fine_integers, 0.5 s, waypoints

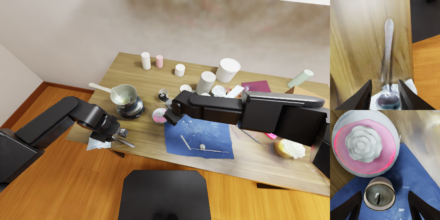R 494 -28 34, 10 11 -99, 75 -66 0, 63. L 393 232 47, -5 -17 -98, -95 32 0, 35. Base. Camera 216 27 579, 51 -2 -86, 1 -100 2
49399,-2772,3371,-28039,-12727,-2055,6298,39266,23245,4734,17443,-24339,1608,3511,0,0,0

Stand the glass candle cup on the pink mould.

49401,-2721,2674,-28065,-12715,-2013,6376,39267,23241,4734,17414,-24352,1637,3622,0,0,2
